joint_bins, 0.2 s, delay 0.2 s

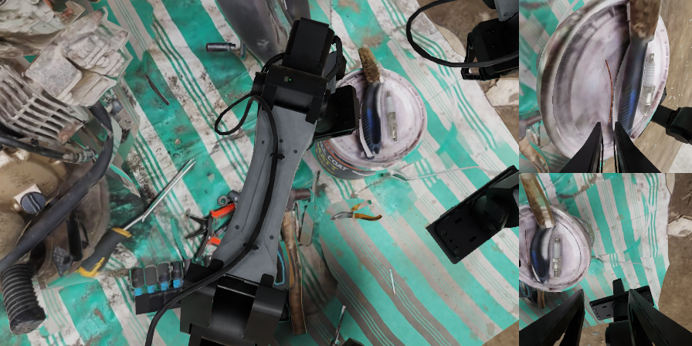R joints -6 76 81 -91 0 13, 213 -333 340, 6 -1 -100, -33 -94 -1, 43. L joints -51 139 130 -63 34 -24, 268 -162 234, -28 -55 -79, -43 -66 61, 14. Camera 177 77 862, 16 -11 -98, -56 -83 0

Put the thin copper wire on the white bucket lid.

128 128 128 128 128 128 114 139 118 126 114 131 140 88
